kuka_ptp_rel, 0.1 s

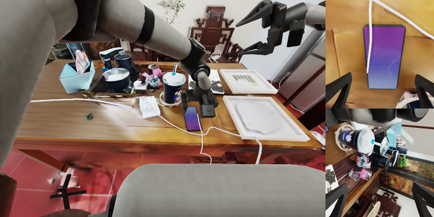R joints -80 60 -57 -65 -3 -86 -27, 485 -194 322, 17 86 -48, 3 49 87, 89. L joints -102 13 -96 -88 2 -24 -59, 404 -81 68, 0 1 -100, -4 100 1, 89. Torso joints 469. Base. Camera 64 60 432, 69 0 -72, 0 -100 0

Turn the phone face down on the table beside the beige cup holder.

L: PTP_REL {A1 0.07, A2 -0.43, A3 -0.41, A4 0.52, A5 -0.17, A6 0.00, A7 0.70}
